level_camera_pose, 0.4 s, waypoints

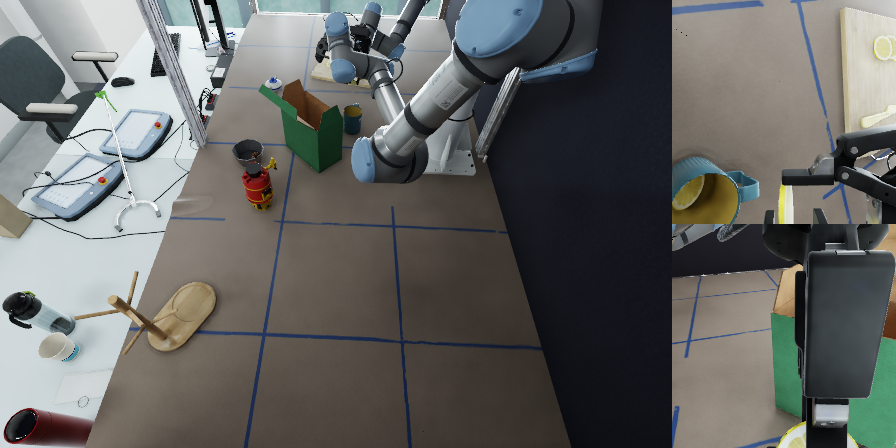R 67 799 1269, -30 50 -81, -94 0 35, 57. L 61 778 1259, 18 86 47, 30 -50 81, 30. Camera 1008, 1 82 57, 100 -1 0
R517700567470550419406500535057 L515695565518586547530450581030

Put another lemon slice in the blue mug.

R517700567470550419406500534018 L515695565517587547531450581000
